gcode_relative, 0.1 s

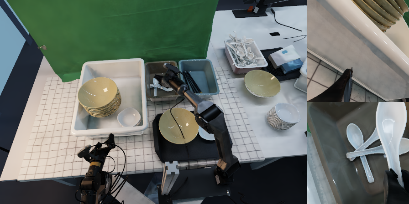R 504 -60 149, 54 4 -84, -42 -86 -30, 13. L 175 275 138, 94 -12 -31, 12 -74 66, 100. Camera -159 42 990, 54 -3 -84, -7 -100 -2

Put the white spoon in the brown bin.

T1 G91 G1 X6.9 Y0.3 Z-17.8 A-0.2 B1.1 C0.0 S0.0
